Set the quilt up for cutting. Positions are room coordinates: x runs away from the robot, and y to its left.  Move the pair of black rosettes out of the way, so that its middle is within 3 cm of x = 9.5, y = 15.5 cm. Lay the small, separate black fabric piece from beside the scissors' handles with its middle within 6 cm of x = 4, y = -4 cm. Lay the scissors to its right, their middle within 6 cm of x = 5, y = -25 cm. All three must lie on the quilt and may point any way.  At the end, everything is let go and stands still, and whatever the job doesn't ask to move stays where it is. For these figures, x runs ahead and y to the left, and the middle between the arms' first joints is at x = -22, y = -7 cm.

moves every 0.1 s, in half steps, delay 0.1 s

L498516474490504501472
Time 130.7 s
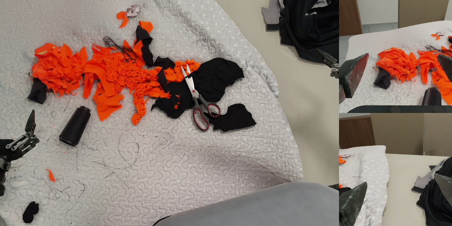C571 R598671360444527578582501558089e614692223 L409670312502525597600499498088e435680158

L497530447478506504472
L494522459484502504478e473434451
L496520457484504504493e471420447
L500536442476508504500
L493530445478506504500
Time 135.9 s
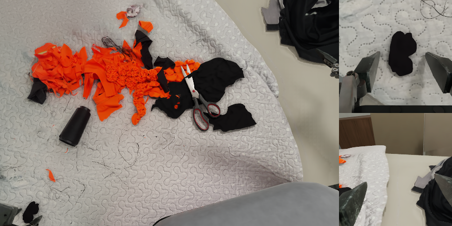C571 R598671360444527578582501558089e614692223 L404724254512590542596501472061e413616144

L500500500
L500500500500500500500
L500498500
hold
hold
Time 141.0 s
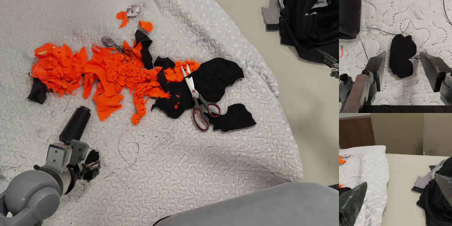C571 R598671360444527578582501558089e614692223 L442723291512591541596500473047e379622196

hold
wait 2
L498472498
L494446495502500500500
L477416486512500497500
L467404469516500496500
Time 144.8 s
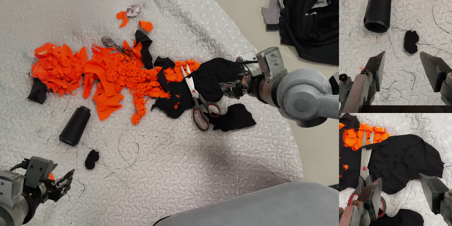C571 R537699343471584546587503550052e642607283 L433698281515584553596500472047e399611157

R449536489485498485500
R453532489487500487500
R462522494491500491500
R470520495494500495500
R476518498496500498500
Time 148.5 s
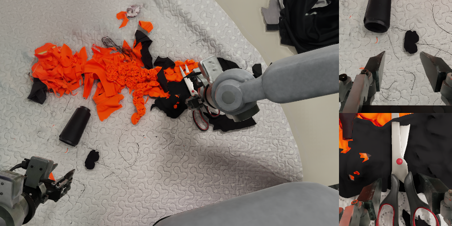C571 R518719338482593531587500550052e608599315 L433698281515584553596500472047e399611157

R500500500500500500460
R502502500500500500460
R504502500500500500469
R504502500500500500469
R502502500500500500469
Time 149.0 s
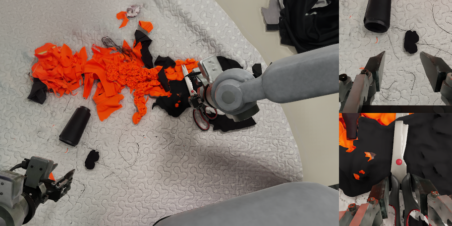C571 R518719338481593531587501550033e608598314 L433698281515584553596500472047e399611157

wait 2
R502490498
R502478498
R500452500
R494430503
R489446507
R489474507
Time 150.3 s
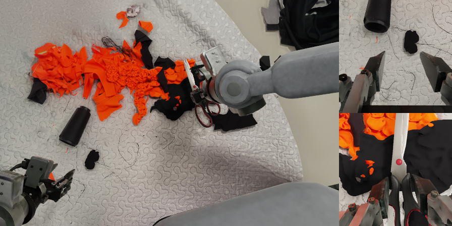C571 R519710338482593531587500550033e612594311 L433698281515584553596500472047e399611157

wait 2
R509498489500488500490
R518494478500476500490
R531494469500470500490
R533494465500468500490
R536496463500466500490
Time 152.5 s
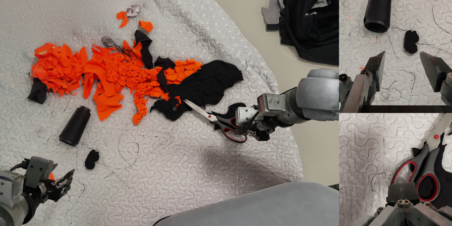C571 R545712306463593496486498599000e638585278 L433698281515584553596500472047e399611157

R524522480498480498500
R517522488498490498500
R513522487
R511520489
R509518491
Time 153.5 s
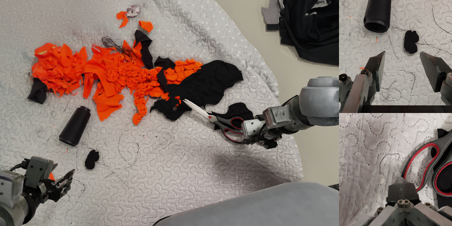C571 R549719302465593492475499597000e636584281 L433698281515584553596500472047e399611157

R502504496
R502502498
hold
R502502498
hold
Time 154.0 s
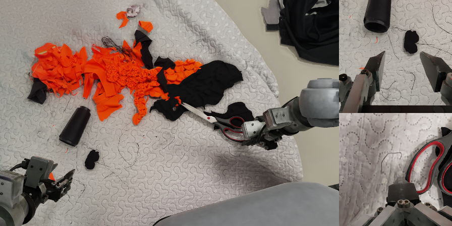C571 R550720301465593492475499597000e636583280 L433698281515584553596500472047e399611157

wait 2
R503470490500500500540
R504438480500500500540
R488440503500514498540
R477458532500528496523
R466474543502532496510
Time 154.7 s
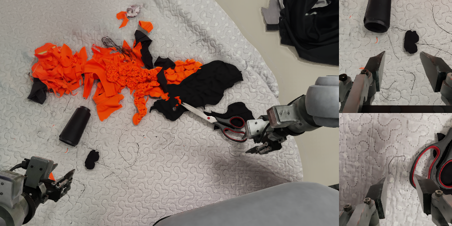C571 R549710302466594494486501599044e636580276 L433698281515584553596500472047e399611157

R460480542502532496500
R456490538500532496500
R456496536500530496500e454482556
R472500521500518498500e448460543
R482504518500512496500
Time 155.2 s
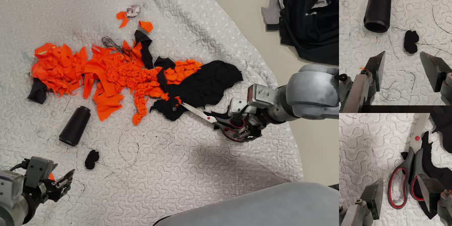C571 R540708311469595504513500599048e631580284 L433698281515584553596500472047e399611157

R480506520498518496500
R478506520500518496500e446470539
R483504512500512498500e441458531
R491504511500508496500
R493506511500508496500
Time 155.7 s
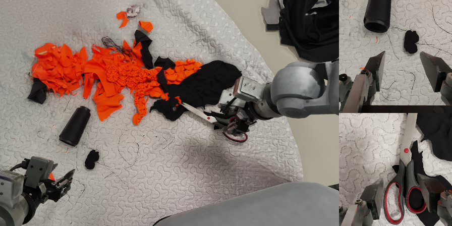C571 R536709316472596508527500596048e620573291 L433698281515584553596500472047e399611157

R489504509500508498500e450470519
R489504507498508498500e442462517
R495504512500508496500
R493502513500508498500
R491502505e475488508
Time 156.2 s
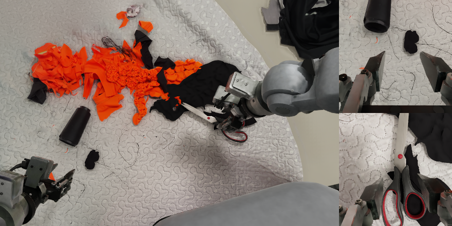C571 R533710318474596510534500594048e612568295 L433698281515584553596500472047e399611157

R496500502e480486504
hold
hold
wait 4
R500506500
R500510500
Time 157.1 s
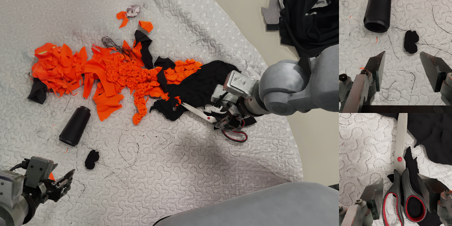C571 R532710318474596510534500594048e609567296 L433698281515584553596500472047e399611157

R502514500
R502516504e477496512
R502516504e475494514
R504516500
R502516498
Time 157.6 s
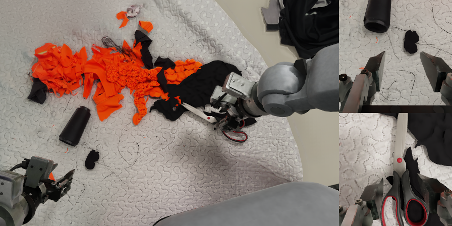C571 R532713319474596510534500594048e606567298 L433698281515584553596500472047e399611157

R502516500
R502514502
R502514502
R500514502
R500516502
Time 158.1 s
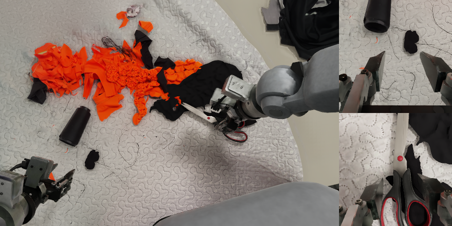C571 R533716318474596509535500594048e605569301 L433698281515584553596500472047e399611157

R500514502
R500512502
R500510502
R500512502
R500512502
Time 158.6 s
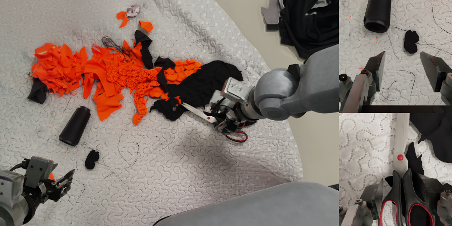C571 R533719318474596509535500594048e604570303 L433698281515584553596500472047e399611157

R500512502
R500510502
R500512502
R500512502
R500500500
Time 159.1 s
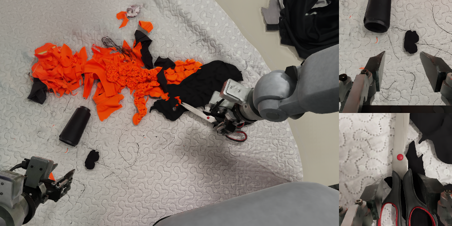C571 R532721319473596510534500594048e603572304 L433698281515584553596500472047e399611157

R500500500
R500500500
hold
hold
hold
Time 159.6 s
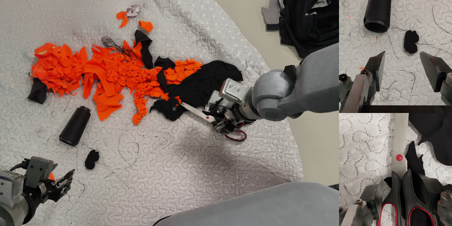C571 R532721319474596510535500594048e603572304 L433698281515584553596500472047e399611157

R500498500500500502460
R500496500500500502460
R502496500500500500462
R502498500502500500462
R500486500502500500462
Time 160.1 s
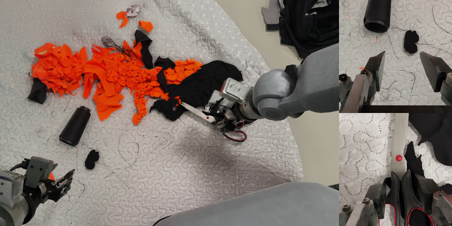C571 R532720319473596510534500594040e604571303 L433698281515584553596500472047e399611157

R500474500
R500460502
R500452502
R500466504
R497486506
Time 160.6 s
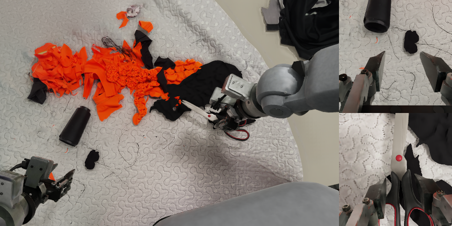C571 R532712319473596510534500594039e606567299 L433698281515584553596500472047e399611157

hold
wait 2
R509500493500492500490
R517500486500484500490
R526502478500478500490
R529502475500474500490
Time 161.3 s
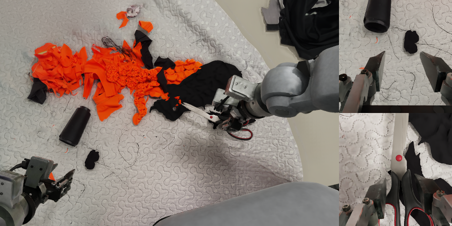C571 R534712317473596508526499597039e607566296 L433698281515584553596500472047e399611157

R531502473500474500490
R533502473500474500490
R533504473500474500490
R531504473500474500490
R531506473500474500490
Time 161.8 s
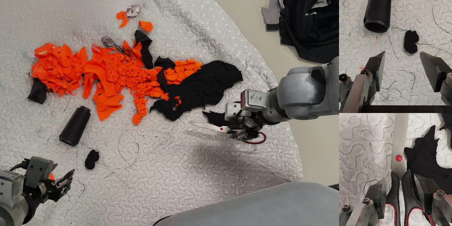C571 R541713310471596501501499600039e610564292 L433698281515584553596500472047e399611157

R531508473500472500490e515500487
R529510475498474500490e515504491
R522510480498480500490
R517508488500484500490
R513512491500492500490
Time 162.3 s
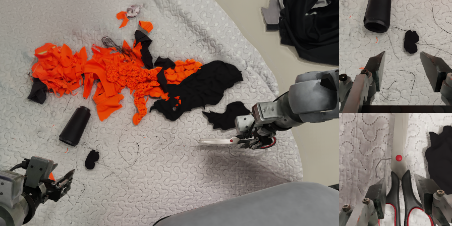C571 R548716303472596494477500597039e612564291 L433698281515584553596500472047e399611157

R511514493
R509514493500498500490
R507514493
R505514492
R505514492
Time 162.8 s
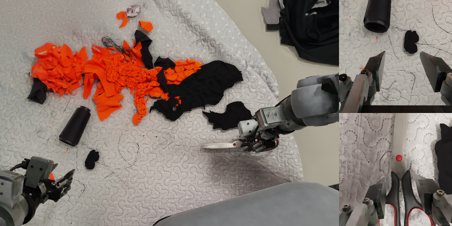C571 R550719302473596493476500597039e612565292 L433698281515584553596500472047e399611157

R505508494
R502504496
hold
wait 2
R498500500500498502514
R498500500500498500514
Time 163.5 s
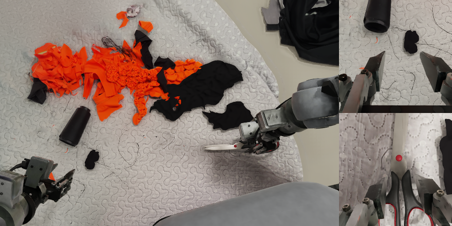C571 R551720301472596493475500597040e613566293 L433698281515584553596500472047e399611157

R500500500500500500513
R500500500500500500505
hold
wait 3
R500476500
R500452500
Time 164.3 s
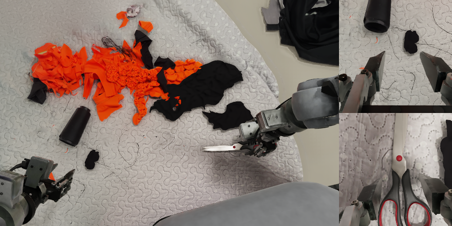C571 R551719301472596493475500597052e613565292 L433698281515584553596500472047e399611157

R496458526
R492476543502498502500
R491488549e508508501
R495494530e510510501
R494500524500500502500
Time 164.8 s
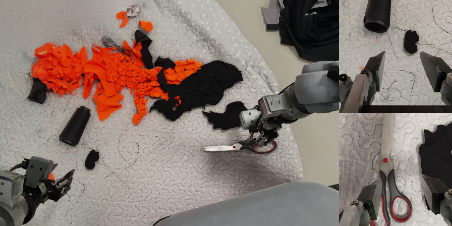C571 R549712308471596493474499597052e613563288 L433698281515584553596500472047e399611157

R494502520
R494504524
R494504518500498502500
R496502516
R499502514
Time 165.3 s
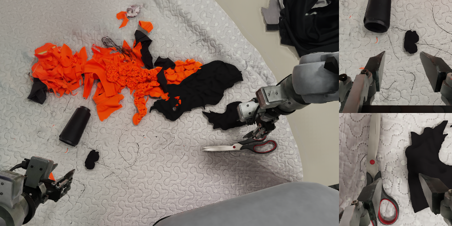C571 R548713312470595492473499596052e613564290 L433698281515584553596500472047e399611157

R497502514
R497502514
R497502508
hold
hold
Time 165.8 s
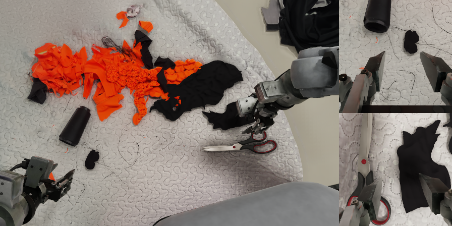C571 R548713315470595492473499596052e612565291 L433698281515584553596500472047e399611157

hold
hold
R498504500500500502484
R496508500500500502485
R496510500500500500488
R496510500
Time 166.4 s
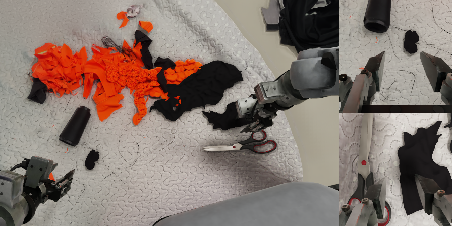C571 R547714315469595492473500596038e612566293 L433698281515584553596500472047e399611157

R496512500
R498512500
R500512500
R500512502
R500512502
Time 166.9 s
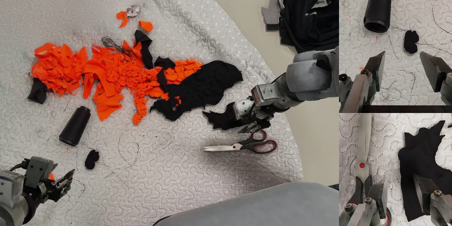C571 R546717314469595492473500596037e611568295 L433698281515584553596500472047e399611157

R502512500
R502512500
R502512500
R500500500
R500500500
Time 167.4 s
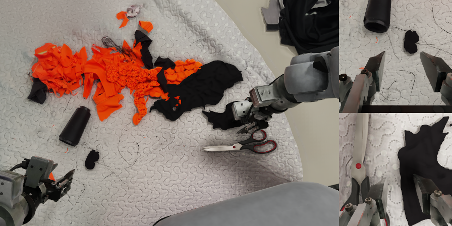C571 R546719315469595492473499596037e611569296 L433698281515584553596500472047e399611157

hold
hold
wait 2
R502502500500500500464
R502500500500500500464
R502500498500500500474
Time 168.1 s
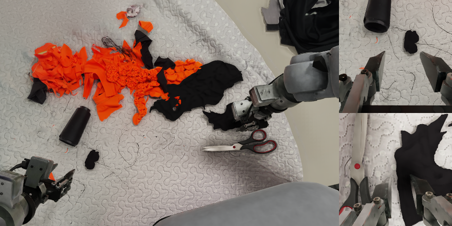C571 R546719315469595492473499596008e611569296 L433698281515584553596500472047e399611157

R500500496500500500493
R500500498500500500493
R500500500500500500493
R503488492
R505474484
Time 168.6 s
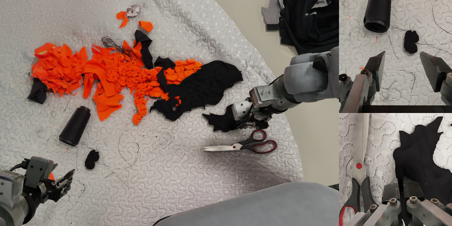C571 R546718314470595492473500596009e612568295 L433698281515584553596500472047e399611157

R509462469
R512458459
R507474471
R501490490e516498483
Re511504495
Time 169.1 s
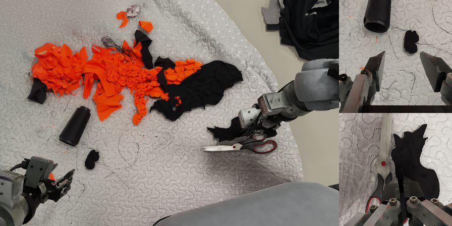C571 R549712307470595492473500596009e614564288 L433698281515584553596500472047e399611157

R496498502
R496496502
R498498502
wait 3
R471498487
R444498473
R453500471
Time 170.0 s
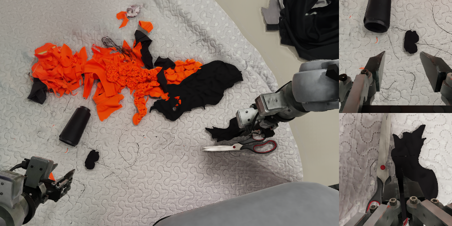C571 R543711306470595493474499597009e614565289 L433698281515584553596500472047e399611157

R453502469498500500493e492514523
R443502470e489520531
R435500464
R437502462500500502493
R435502462
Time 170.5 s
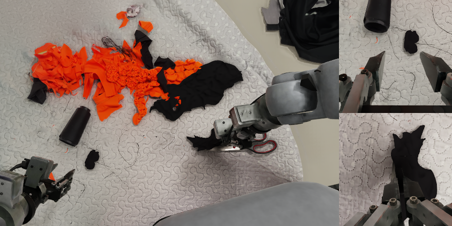C571 R530711299469595493476499597009e609568297 L433698281515584553596500472047e399611157

R440504460
R440504460
R438506458498500500493
R442506458
R446512457
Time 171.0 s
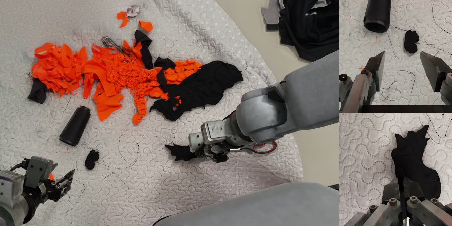C571 R514712290469595493477500597009e597571306 L433698281515584553596500472047e399611157

R452516457
R460518458
R469514467e436506522
R479516472e442502515
R486516481
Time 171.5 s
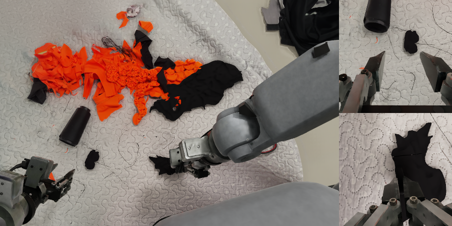C571 R505715282469595493476500597009e584574313 L433698281515584553596500472047e399611157

R492514481
R491510485
R493510487
R493510487
R493510487
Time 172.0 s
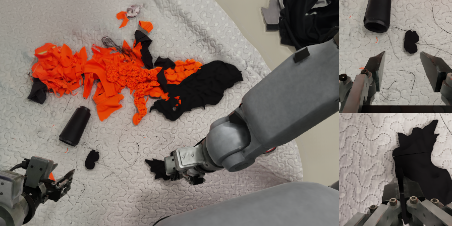C571 R503718279469595493476500597009e577576316 L433698281515584553596500472047e399611157

R493510487
R495506491
R498504496
hold
hold
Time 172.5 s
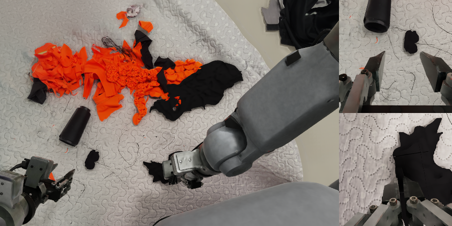C571 R502719277469595492476500597009e575578317 L433698281515584553596500472047e399611157

hold
R500500502500502500523
R500500502500502500523
R500500500500500500519
R500500500500500500507
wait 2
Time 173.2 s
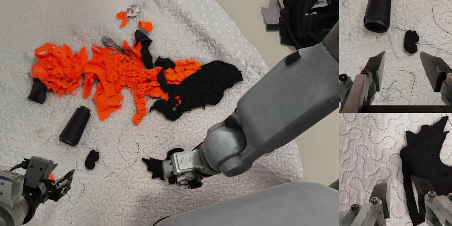C571 R502719278469595492476500597030e576577316 L433698281515584553596500472047e399611157

hold
hold
R504474502
R508448505
R526422521
R545412532
